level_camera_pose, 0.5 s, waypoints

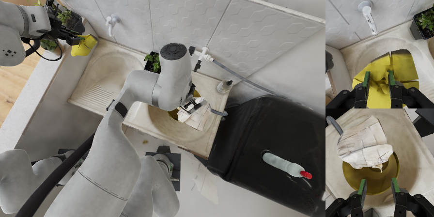R 87 631 141, 20 96 -17, -79 5 -62, 50. L -398 526 422, 29 86 41, 75 6 -66, 36. Camera 929, -2 99 17, 100 2 0
R522658285520596483421505438050 L400631356529586541575506434036

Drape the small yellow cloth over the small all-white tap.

L412636369518587546589505455000
